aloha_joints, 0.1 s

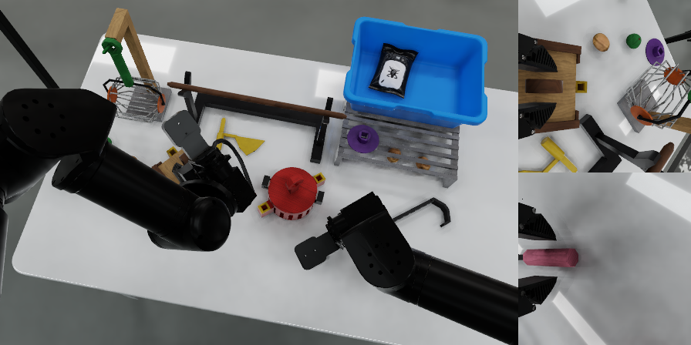R joints -48 -34 92 -98 54 39 82, 411 -162 21, 21 -27 -94, 80 60 0, 43. L joints -85 23 -138 -106 154 -68 67, 473 237 99, 41 50 -76, 78 -63 1, 34. Camera 142 22 896, 39 7 -92, 18 -98 0
[-1.488, 0.393, -2.408, -1.859, 2.685, -1.187, 1.170, 0.35, -0.843, -0.589, 1.602, -1.712, 0.940, 0.683, 1.440, 0.43]

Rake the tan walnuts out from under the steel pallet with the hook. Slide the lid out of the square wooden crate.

[-1.488, 0.398, -2.405, -1.856, 2.689, -1.175, 1.169, 0.01, -0.841, -0.591, 1.602, -1.712, 0.940, 0.683, 1.438, 0.07]
